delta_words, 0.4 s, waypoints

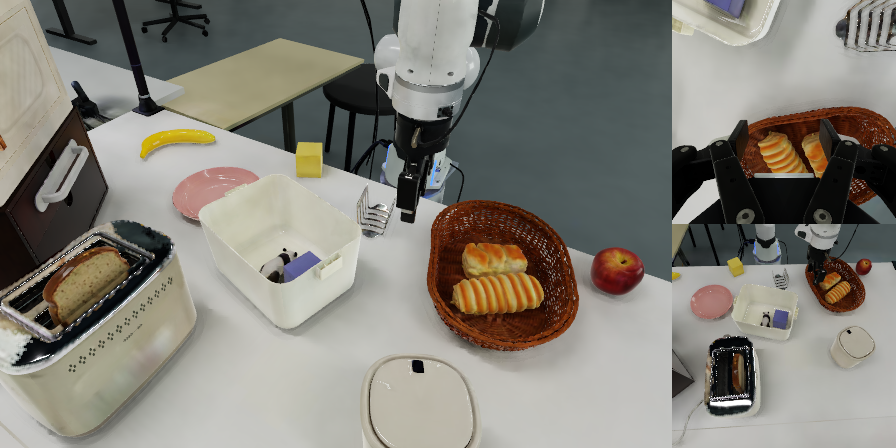R 123 442 569, 2 100 3, 37 -3 93, 69. Camera 626, 0 65 76, 100 0 0

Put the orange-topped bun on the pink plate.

R right 151 down 88 away 23 tipnear 2 ccw 22 close 1
